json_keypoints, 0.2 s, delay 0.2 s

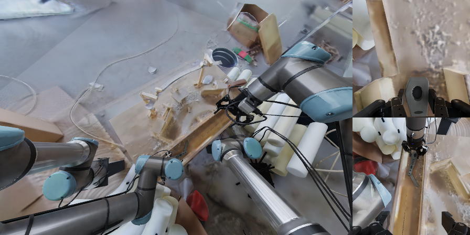R 165 -286 325, -23 28 -93, 83 56 -3, 88. L -10 -19 28, -1 1 -100, 96 28 0, 45. Camera 74 -3 765, 29 -13 -95, -17 -98 9
{"right": {"points": [192.3, -320.0, 436.6, 120.4, -316.1, 326.6, 209.1, -255.5, 323.2]}, "left": {"points": [-9.3, -20.1, 147.7, 21.2, -10.4, 27.6, -41.2, -28.4, 27.8]}}

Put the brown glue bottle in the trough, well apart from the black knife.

{"right": {"points": [192.4, -320.0, 436.6, 120.5, -316.2, 326.5, 209.2, -255.4, 323.2]}, "left": {"points": [-6.4, -15.4, 188.2, 30.1, -3.7, 68.1, -44.0, -26.3, 68.3]}}
